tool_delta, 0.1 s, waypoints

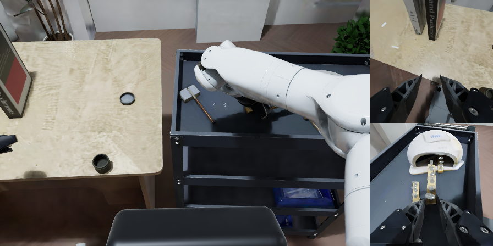R 235 692 550, 60 78 19, 30 0 -96, 21. L -461 675 389, -19 86 47, 93 0 38, 37. Camera 832, 1 82 58, 100 -1 0

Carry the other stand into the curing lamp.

R494504514500500499479 L501500500500500500501
